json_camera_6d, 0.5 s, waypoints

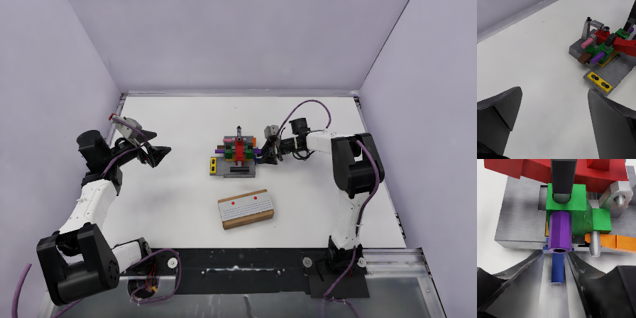R 84 -7 947, -94 20 28, -3 -86 50, 23. L -256 -58 784, 70 -53 48, 71 61 -35, 80. Camera 853, 1 -51 -86
{"right": {"position": [0.084, -0.007, 0.947], "rotation": [-0.343, -0.463, -0.818, -0.035, -0.863, 0.503], "gripper": 0.023}, "left": {"position": [-0.256, -0.058, 0.784], "rotation": [0.104, -0.589, -0.801, 0.710, 0.608, -0.355], "gripper": 0.080}}

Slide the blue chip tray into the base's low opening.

{"right": {"position": [0.074, 0.001, 0.962], "rotation": [-0.359, -0.474, -0.804, -0.020, -0.858, 0.514], "gripper": 0.023}, "left": {"position": [-0.256, -0.058, 0.783], "rotation": [0.113, -0.588, -0.801, 0.711, 0.611, -0.348], "gripper": 0.081}}
